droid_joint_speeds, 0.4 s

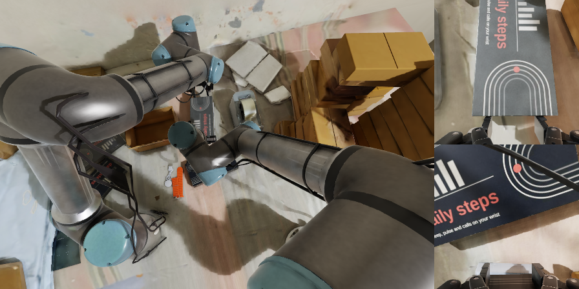R joints 130 -70 119 -153 -105 32, 382 108 30, 33 -4 -94, -11 99 -9, 56. L joints 66 -59 90 -114 -99 -29, 607 132 53, -17 -10 -98, -11 99 -8, 56. Camera 81 2 761, 37 5 -93, 7 -100 -3

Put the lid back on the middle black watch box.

[-0.01, 0.08, 0.01, -0.09, 0.00, -0.01, 0.36, 0.00, 0.05, 0.02, -0.07, 0.00, 0.00, 0.35]
